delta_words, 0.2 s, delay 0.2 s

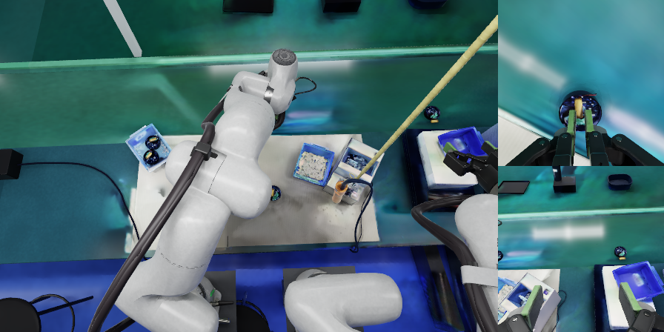R 527 734 306, -4 56 83, 100 1 4, 91. L 92 1079 583, 1 100 1, 78 -1 63, 14. Camera 1114, -2 95 33, 100 2 0

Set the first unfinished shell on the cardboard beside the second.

R open 1 L right 1 up 6 near 2 tipleft 1 open 44
